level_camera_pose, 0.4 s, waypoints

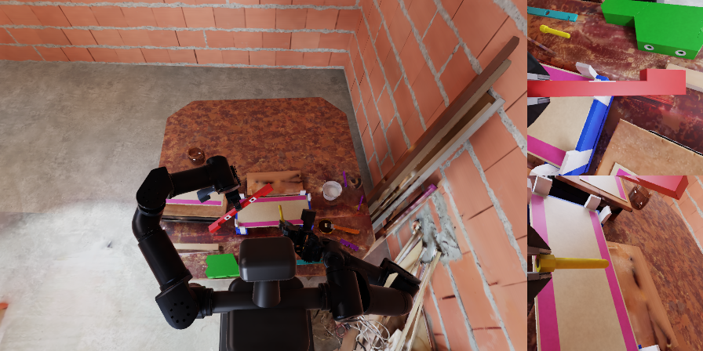R 76 1176 424, -43 61 67, 86 49 10, 17. L -120 1133 490, 20 95 -22, -32 28 91, 16. Camera 1328, -1 87 50, 100 1 0
R519794356457561567586549510017 L470783373520595478468528591016

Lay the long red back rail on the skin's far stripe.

R479788344429553546558581495000 L470783373520595478468528591000
